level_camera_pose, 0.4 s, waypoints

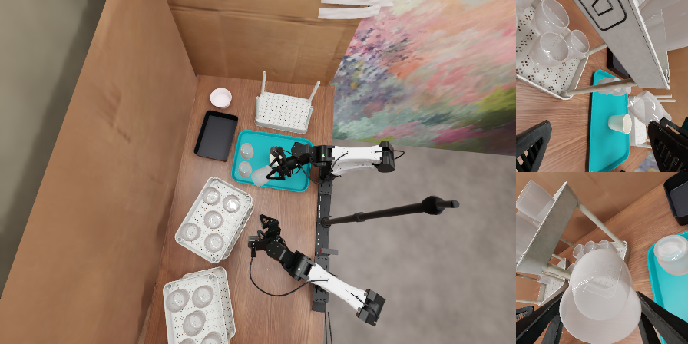R 52 1080 298, -87 41 -28, 6 65 76, 59. L 16 1070 71, -50 52 70, 8 -77 63, 90. Camera 1310, 0 96 27, 100 0 0
R513770324413541472506565576059 L504768268450552570508423563090

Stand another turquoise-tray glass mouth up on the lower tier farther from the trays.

R517762309411513457484579558041 L517749270465543583491410543090
